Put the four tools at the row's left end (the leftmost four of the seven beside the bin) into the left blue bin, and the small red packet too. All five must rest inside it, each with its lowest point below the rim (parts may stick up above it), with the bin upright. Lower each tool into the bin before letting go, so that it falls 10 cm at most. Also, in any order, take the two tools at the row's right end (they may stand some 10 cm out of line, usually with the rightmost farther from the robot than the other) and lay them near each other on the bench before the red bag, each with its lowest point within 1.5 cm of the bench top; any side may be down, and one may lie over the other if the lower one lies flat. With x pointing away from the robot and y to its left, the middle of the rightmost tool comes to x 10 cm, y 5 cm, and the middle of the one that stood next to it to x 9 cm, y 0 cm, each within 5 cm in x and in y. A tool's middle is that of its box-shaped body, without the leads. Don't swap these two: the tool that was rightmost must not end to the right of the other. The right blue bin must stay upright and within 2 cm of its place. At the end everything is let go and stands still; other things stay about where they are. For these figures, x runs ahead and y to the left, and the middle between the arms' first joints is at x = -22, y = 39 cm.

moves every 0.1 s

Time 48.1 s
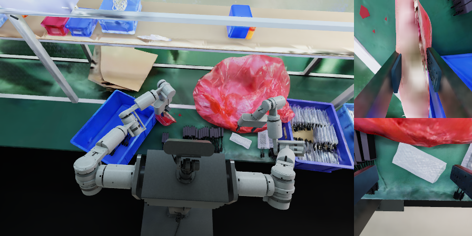C560 R617786391499600504600501495094e645749343 L479793425501600500443500418026e434718375

L500500500500500500484
L500500500500500500484
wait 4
L500490501501500499490
L501479502503500498490
L500461503505500496490
L500446502507500495490
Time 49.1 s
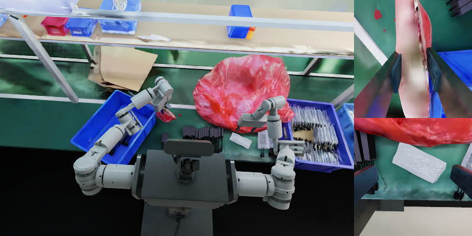C560 R617786391499600504600501495094e645749343 L480780426505600506443507418026e429716377

L500441502507500495490
L500440502507500494490
L499439502508500494490
L498439501508500494490
L484454501504491496490e491490502
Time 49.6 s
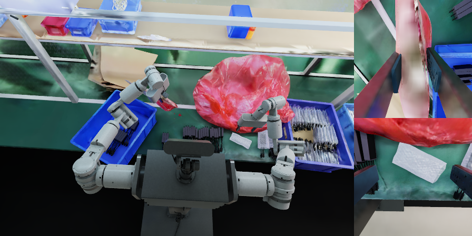C560 R617786391499600504600501495094e645749343 L478748427515597519448524418026e420708379

L470469501501483497490e490498501
L458485501498477498490
L449497501495473499490
L447501500495473499490
L447501500495472499490
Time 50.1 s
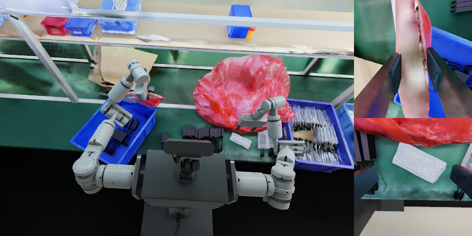C560 R617786391499600504600501495094e645749343 L453742427509598519492519402026e411709380

L447500500495472499490
L447500500495473499490
L448500500495472499490
L448500500495472499490
L447500500494473499490
